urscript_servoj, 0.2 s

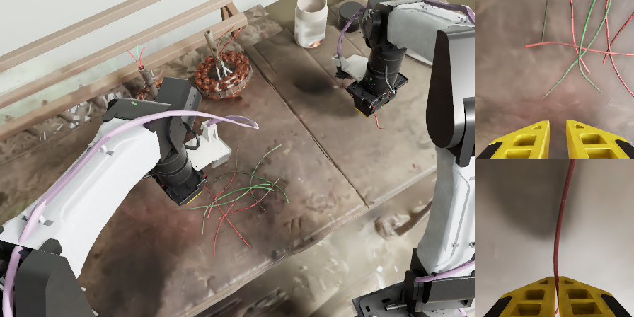R joints -13 121 89 -60 0 -32, 378 -340 37, -3 0 -100, 32 -95 -1, 1. L joints -32 105 82 -64 -4 35, 305 78 103, 8 3 -100, -91 -41 -9, 12. Camera 1 3 714, 47 -5 -88, -30 -95 -10
servoj([-0.2325, 2.1093, 1.5517, -1.0395, 0.0062, -0.5552]) # right
rq_move(252) # right
servoj([-0.5522, 1.8338, 1.4261, -1.1092, -0.0711, 0.6022]) # left
rq_move(222) # left

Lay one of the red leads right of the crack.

servoj([-0.2380, 2.1417, 1.5067, -0.9483, 0.0045, -0.5499]) # right
rq_move(255) # right
servoj([-0.6436, 2.0530, 1.5503, -1.0709, -0.0161, 0.8006]) # left
